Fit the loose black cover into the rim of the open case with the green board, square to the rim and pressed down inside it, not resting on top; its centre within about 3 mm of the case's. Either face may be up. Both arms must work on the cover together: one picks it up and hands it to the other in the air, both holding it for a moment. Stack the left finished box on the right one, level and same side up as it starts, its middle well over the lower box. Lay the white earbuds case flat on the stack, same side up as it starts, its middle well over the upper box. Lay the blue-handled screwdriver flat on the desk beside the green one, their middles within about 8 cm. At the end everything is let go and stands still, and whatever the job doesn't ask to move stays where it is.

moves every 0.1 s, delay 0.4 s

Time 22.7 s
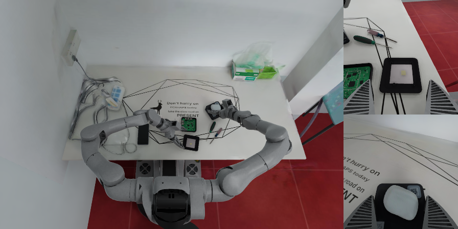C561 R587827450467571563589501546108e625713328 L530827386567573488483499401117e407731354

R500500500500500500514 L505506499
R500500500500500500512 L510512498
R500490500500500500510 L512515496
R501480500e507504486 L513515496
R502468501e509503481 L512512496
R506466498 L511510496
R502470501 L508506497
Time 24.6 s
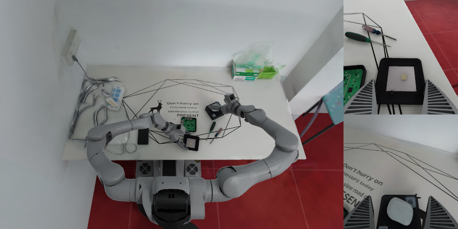C561 R587811450467571563589501546118e628712320 L537836384567574488483499401104e413736356

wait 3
R493500493500495500500 L500492500
R487500486499491500500 L500484500
R474496475500483499500 L499473504
R463494464500475499500 L496466507500499500490
R457492460500472499500 L490473523500496500490
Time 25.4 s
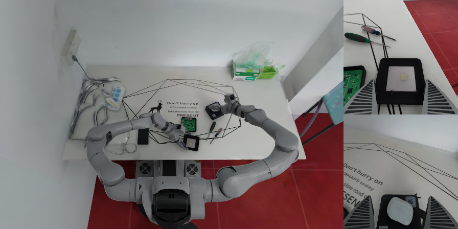C561 R587812448466571561588501548118e628712320 L537835384566574488483499402104e413734356

R457492460500472499500e501505496 L483484536500493501490
R456493459500471499500e500506500 L482492537500493501490
R459501453499472499500 L486494530500494500490
R458499456499473499500 L491496520500496500490e498502498
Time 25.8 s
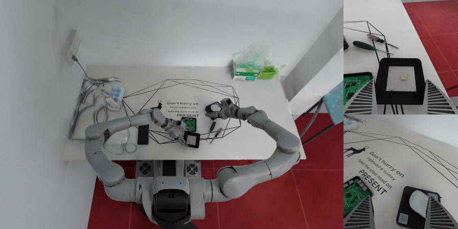C561 R574813434450574546568501573118e629712318 L536823388567573490485500401104e411730356

R458497459499473499500 L495497512
R464497466500477499500 L496503503
R471498472500481499500e495500512 L499502500
R480498481500487499500
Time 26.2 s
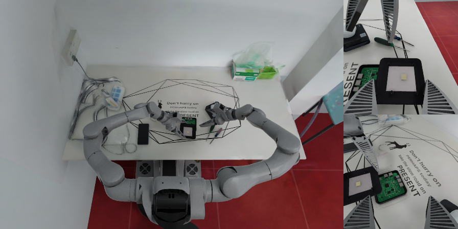C561 R557812415438575522534501594118e628712320 L531819401567574496494500400104e410728356

R487501486500492500500
R492498494501496500500 L499502499
R495497499
R497497501
